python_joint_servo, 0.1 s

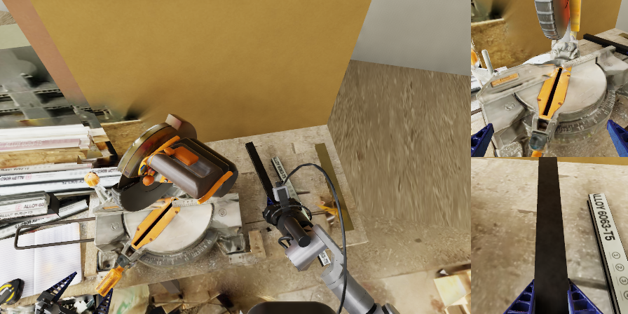R joints -34 -22 28 -97 -10 55 -63, 554 -64 67, 79 28 -55, 33 -94 0, 27. L joints 85 57 48 -124 10 -42 31, 243 416 269, 90 -37 -25, -38 -92 0, 103. Camera 67 56 1196, 50 0 -87, -1 -100 -1
right.servo_j([-0.602, -0.384, 0.497, -1.686, -0.166, 0.952, -1.105])
right.gripper.move(0.027)
left.servo_j([1.484, 1.003, 0.841, -2.159, 0.176, -0.727, 0.544])
left.gripper.move(0.103)

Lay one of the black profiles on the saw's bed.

right.servo_j([-0.634, -0.492, 0.460, -1.876, -0.338, 1.080, -1.165])
right.gripper.move(0.017)
